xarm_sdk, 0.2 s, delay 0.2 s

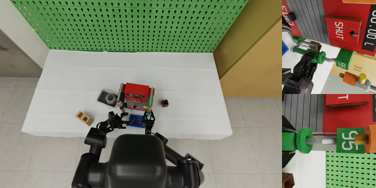R 420 -71 149, 99 -2 -15, -2 -100 1, 28. L 359 74 183, 49 -82 -30, -78 -57 26, 65. Camera 70 -6 1249, 42 0 -91, 5 -100 2
right.set_servo_cartesian([420.1, -71.2, 149.1, 176.5, -81.6, 2.4])
right.set_gripper_position(226)
left.set_servo_cartesian([359.1, 73.7, 183.0, 139.3, -66.9, -15.8])
left.set_gripper_position(529)

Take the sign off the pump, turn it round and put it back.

right.set_servo_cartesian([420.2, -70.4, 149.3, 176.5, -81.7, 2.4])
right.set_gripper_position(395)
left.set_servo_cartesian([379.2, 59.4, 206.1, 149.9, -70.8, -10.4])
left.set_gripper_position(604)
